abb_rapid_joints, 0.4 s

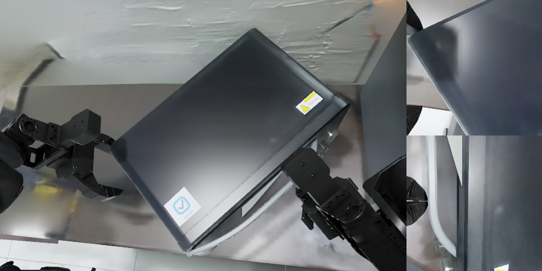R joints 106 -168 -74 -116 -118 20 -75, 285 124 228, 42 26 -87, 68 -73 11, 0. L joints 113 92 82 -76 31 -13 -68, 303 509 210, -4 -47 -88, -96 -22 16, 89. Camera 153 196 883, 33 19 -92, 8 -98 -18
T_ROB_R: MoveAbsJ [106.0,-168.5,-74.0,-116.0,-118.5,19.5,-74.8], vmax, fine, tool0;
T_ROB_R: g_MoveTo 0.0;
T_ROB_L: MoveAbsJ [112.5,91.6,81.5,-75.6,31.2,-12.9,-67.6], vmax, fine, tool0;
T_ROB_L: g_MoveTo 88.8;

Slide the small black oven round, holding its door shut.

T_ROB_R: MoveAbsJ [103.4,-168.6,-75.2,-115.3,-118.3,21.4,-73.5], vmax, fine, tool0;
T_ROB_L: MoveAbsJ [113.8,89.2,80.6,-79.4,32.6,-12.1,-67.8], vmax, fine, tool0;
T_ROB_L: g_MoveTo 81.9;
